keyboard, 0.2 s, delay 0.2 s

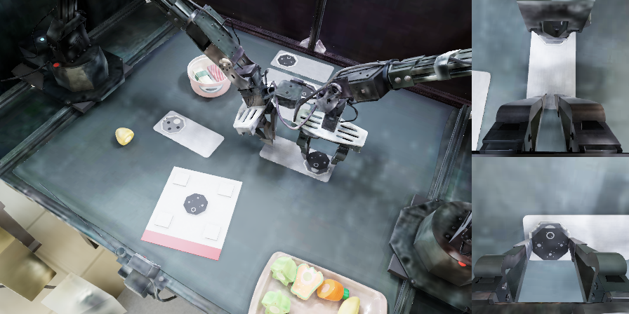R 183 656 479, -1 100 0, -89 -1 45, 46. L 80 652 534, 43 88 -19, -41 0 -91, 9. Camera 683, 0 81 59, 100 0 0

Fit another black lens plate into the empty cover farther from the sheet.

R> f3 w1 x5 L> f5 x1
